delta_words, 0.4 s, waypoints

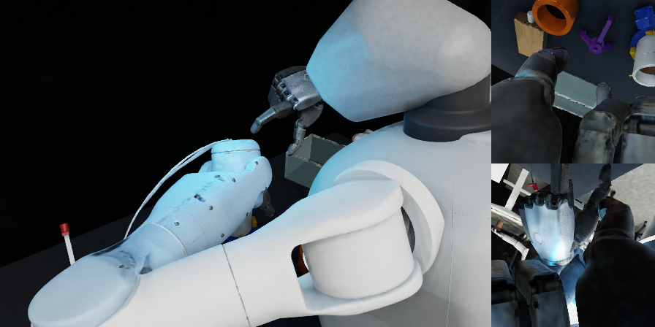R 50 443 770, -60 76 -26, 71 65 27, 92, tips -67 -40 198, -69 -147 199, -27 -76 98, -7 -80 92, 11 -87 83. L 28 578 721, 23 97 12, -45 0 90, 43, tips -52 70 198, -50 122 199, -22 76 100, -3 78 94, 16 85 83. Camera 797, 0 55 84, 100 0 0

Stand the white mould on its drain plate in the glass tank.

R left 58 down 87 away 51 tipnear 1 cw 20 tipright 17 open 3t500500500i500500500l500500500 L up 1 tipaway 0 open 3i500500500m500500500r500500500l500500500
